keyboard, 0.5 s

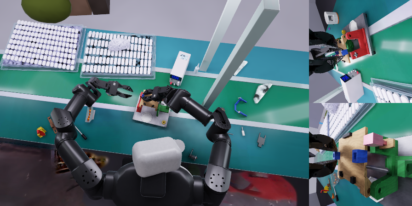R -76 1242 493, -69 70 18, -24 2 -97, 22. L -155 1198 494, 76 64 0, 24 -28 93, 21. Camera 1389, 0 94 34, 100 0 0

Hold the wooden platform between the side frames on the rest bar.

R> a1 f4 x22
